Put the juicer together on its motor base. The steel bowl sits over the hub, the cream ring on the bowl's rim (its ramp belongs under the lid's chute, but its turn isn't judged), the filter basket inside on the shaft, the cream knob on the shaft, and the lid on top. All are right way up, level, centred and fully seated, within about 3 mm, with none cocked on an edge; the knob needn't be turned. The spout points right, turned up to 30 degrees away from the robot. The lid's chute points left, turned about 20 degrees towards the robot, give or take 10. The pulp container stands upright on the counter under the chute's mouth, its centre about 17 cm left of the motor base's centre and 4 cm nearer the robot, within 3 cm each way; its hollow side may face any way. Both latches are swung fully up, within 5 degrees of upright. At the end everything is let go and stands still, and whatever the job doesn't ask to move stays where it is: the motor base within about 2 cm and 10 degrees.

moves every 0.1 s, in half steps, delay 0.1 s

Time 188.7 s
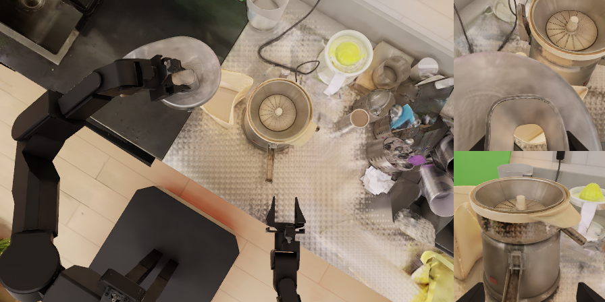C585 R542781238504514599600500496059e560753119 L477753314576564512516500401044e373752283

L575502476500510502490
L575502476500510502490
L577500476502510502490
L576500478502510502490
L577498476500510502490
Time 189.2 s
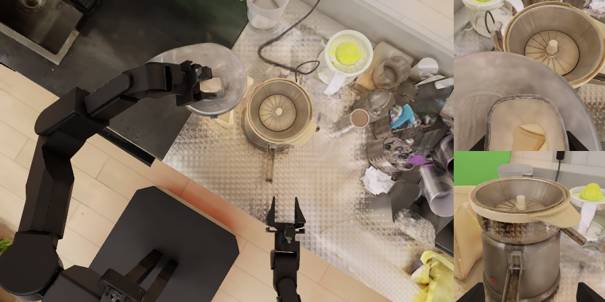C585 R542781238504514599600500496059e560753119 L495752309576565506508499400044e388751286

L575500476500510502490
L575500476502510500490
L575502476502510502490
L575502476500510502490
L577498476500510502490
